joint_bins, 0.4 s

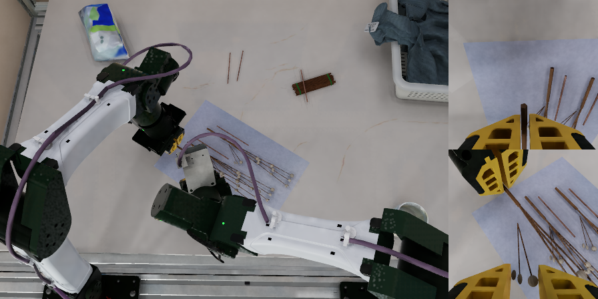R joints 73 105 71 -24 35 42, 221 84 102, 67 25 -70, 34 -94 -1, 18. L joints -22 105 79 -61 11 -79, 308 146 80, -4 -19 -98, 84 -54 7, 3. Camera 0 -4 856, 35 5 -93, 3 -100 -4

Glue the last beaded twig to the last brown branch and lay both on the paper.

137 131 107 180 149 124 0 128 134 114 153 128 128 0
